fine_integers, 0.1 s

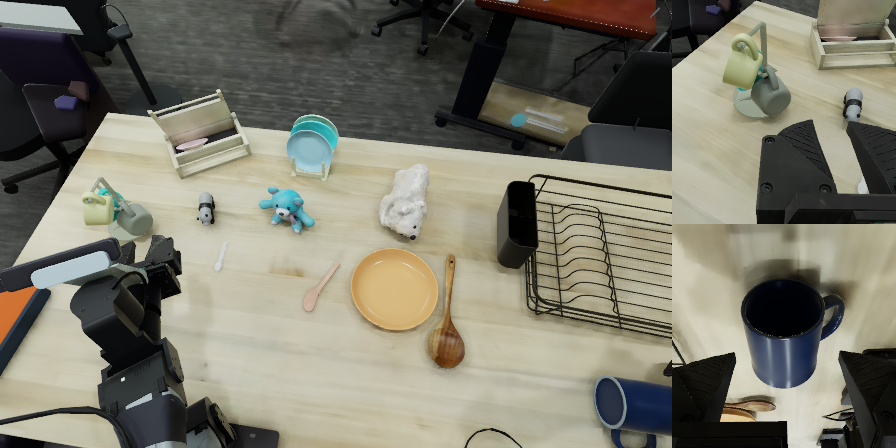R 158 -482 94, -2 34 -94, -100 -2 1, 92. L 268 414 187, 85 45 -27, 47 -88 0, 29. Camera 11 49 758, 51 8 -86, 15 -99 0
15814,-48159,9368,-20533,20246,3715,9201,26840,41407,18680,-22255,-5594,-16907,2912

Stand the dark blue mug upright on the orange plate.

16469,-46860,6949,-20334,20655,3034,9300,26838,41398,18681,-22262,-5587,-16903,2954
